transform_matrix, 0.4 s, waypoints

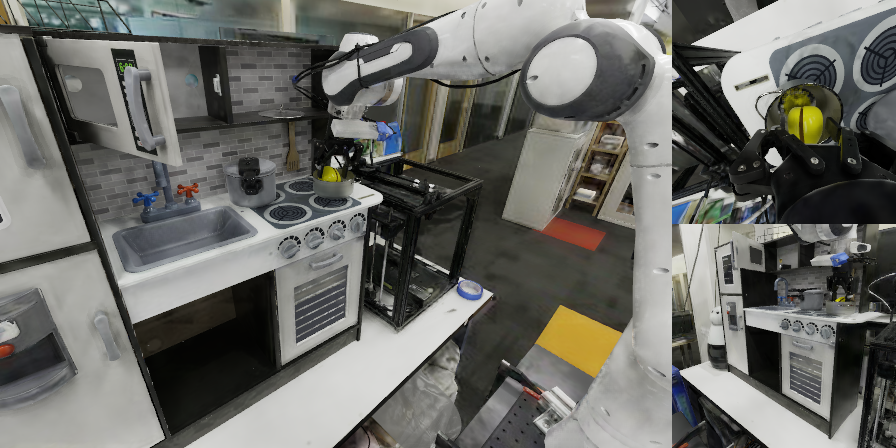R 730 -24 53, 19 6 -98, 33 94 12, 68. Camera 68 538 356, 66 -59 -46, -65 -76 3
matrix: -0.925 0.327 0.192 0.730 0.343 0.938 0.056 -0.024 -0.161 0.118 -0.980 0.053; gripper: 0.068

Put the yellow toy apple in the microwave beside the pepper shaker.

matrix: -0.921 0.326 0.213 0.733 0.344 0.937 0.055 -0.023 -0.181 0.124 -0.976 0.036
